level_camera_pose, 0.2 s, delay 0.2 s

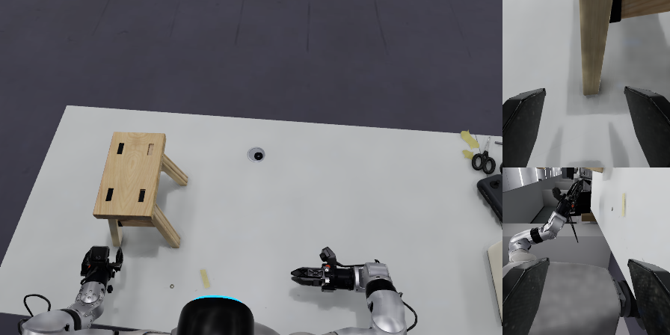R 111 934 222, -99 11 9, 11 99 2, 55. L -371 951 292, -11 54 84, 98 20 0, 56. Camera 1043, 0 87 49, 100 0 0
R528734305401511509511599502055 L407738323489554584598520500056

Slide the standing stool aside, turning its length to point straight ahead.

R528734305401511508511599502056 L409738323491553584599517500056
